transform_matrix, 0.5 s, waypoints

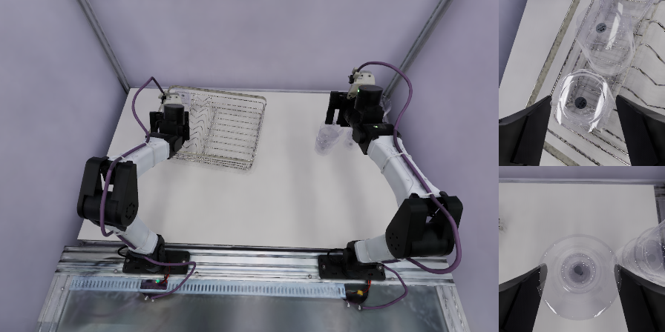R 441 -273 233, 89 2 -45, 1 -100 -2, 82. L 434 318 121, 76 39 -51, 29 -92 -28, 74. Camera -150 14 889, 50 1 -87, 3 -100 1
right matrix: 0.454 0.010 0.891 0.441 -0.009 -1.000 0.016 -0.273 0.891 -0.016 -0.454 0.233; gripper: 0.082
left matrix: 0.581 0.286 0.762 0.434 -0.065 -0.917 0.394 0.318 0.811 -0.278 -0.515 0.121; gripper: 0.074

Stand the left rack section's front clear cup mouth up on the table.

right matrix: 0.549 0.002 0.836 0.451 -0.001 -1.000 0.003 -0.273 0.836 -0.003 -0.549 0.185; gripper: 0.068
left matrix: 0.576 0.292 0.764 0.432 -0.064 -0.915 0.398 0.316 0.815 -0.278 -0.508 0.129; gripper: 0.050
